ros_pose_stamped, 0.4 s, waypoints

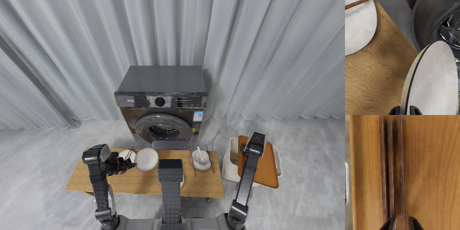R 356 -567 382, -1 0 -100, -33 -94 0, 9. L 273 267 447, 38 -59 -71, 37 -60 71, 5. Camera -90 -29 1393, 66 2 -75, 0 -100 -3
right_pose: {position: {x: 0.3560, y: -0.5671, z: 0.3818}, orientation: {x: 0.986, y: -0.166, z: -0.003, w: 0.001}}
right_gripper: {position: 0.0087}
left_pose: {position: {x: 0.2727, y: 0.2669, z: 0.4466}, orientation: {x: 0.888, y: 0.254, z: 0.111, w: 0.367}}
left_gripper: {position: 0.0053}

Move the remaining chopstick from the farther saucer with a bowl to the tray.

right_pose: {position: {x: 0.3061, y: -0.4279, z: 0.4165}, orientation: {x: 0.988, y: -0.151, z: 0.028, w: -0.033}}
right_gripper: {position: 0.0218}
left_pose: {position: {x: 0.2501, y: 0.4185, z: 0.4467}, orientation: {x: 0.861, y: 0.330, z: 0.144, w: 0.359}}
left_gripper: {position: 0.0000}
